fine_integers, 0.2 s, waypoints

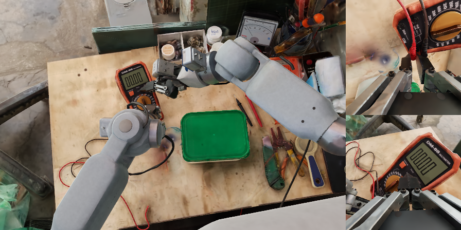R 517 66 98, 17 75 -64, 98 -21 1, 0. L 440 34 58, 36 -23 -90, 90 -18 40, 10. Camera 98 63 1075, 32 -6 -94, -19 -98 0
51705,6597,9850,-19042,-15368,-8979,0,43962,3428,5810,21299,16851,1963,1012

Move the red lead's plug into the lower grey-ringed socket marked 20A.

51585,6414,9357,-19155,-15323,-8868,0,43775,3435,6200,21304,16845,1973,0
